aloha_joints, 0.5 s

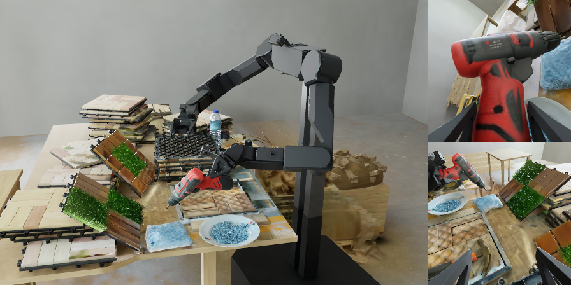R joints -42 44 65 -84 -53 20 1, 492 -113 231, 51 82 -28, 85 -53 0, 72. L joints 17 -28 -35 89 -28 26 -62, 503 315 206, 79 54 -29, 12 -60 -79, 56. Camera 984 1687 878, -32 -88 -34, -94 34 0
[0.292, -0.481, -0.607, 1.556, -0.487, 0.445, -1.085, 0.56, -0.732, 0.764, 1.141, -1.468, -0.921, 0.358, 0.019, 0.72]

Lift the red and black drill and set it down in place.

[0.139, -0.330, -0.577, 1.676, -0.458, 0.673, -1.060, 0.17, -0.732, 0.764, 1.141, -1.468, -0.921, 0.358, 0.019, 0.72]
